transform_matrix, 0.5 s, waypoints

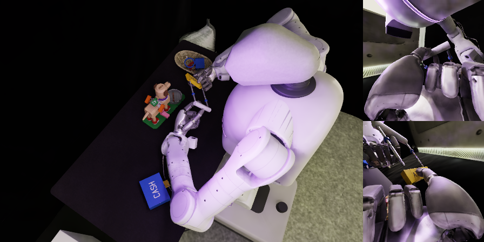R 368 -80 236, -20 87 45, -48 -49 73, 11, tips -42 -85 195, -43 -104 196, -25 -77 96, -5 -81 91, 14 -87 80. L 273 34 247, -56 -61 56, 58 -77 -27, 14, tips -39 85 192, -40 108 194, -22 72 103, -2 75 100, 16 82 87. Camera 62 534 1045, 27 -43 -86, -85 -53 0
right matrix: -0.853 -0.481 -0.205 0.368 0.066 -0.487 0.871 -0.080 -0.518 0.729 0.447 0.236; gripper: 0.011; thumb: -0.042 -0.085 0.195; index: -0.043 -0.104 0.196; middle: -0.025 -0.077 0.096; ring: -0.005 -0.081 0.091; little: 0.014 -0.087 0.080
left matrix: -0.593 0.577 -0.562 0.273 -0.170 -0.772 -0.613 0.034 -0.787 -0.268 0.556 0.247; gripper: 0.014; thumb: -0.039 0.085 0.192; index: -0.040 0.108 0.194; middle: -0.022 0.072 0.103; ring: -0.002 0.075 0.100; little: 0.016 0.082 0.087

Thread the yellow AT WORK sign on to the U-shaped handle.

right matrix: -0.872 -0.472 -0.127 0.356 0.075 -0.386 0.919 -0.075 -0.483 0.793 0.372 0.241; gripper: 0.000; thumb: -0.043 -0.085 0.195; index: -0.042 -0.104 0.196; middle: -0.026 -0.077 0.096
left gripper: 0.000; thumb: -0.039 0.084 0.193
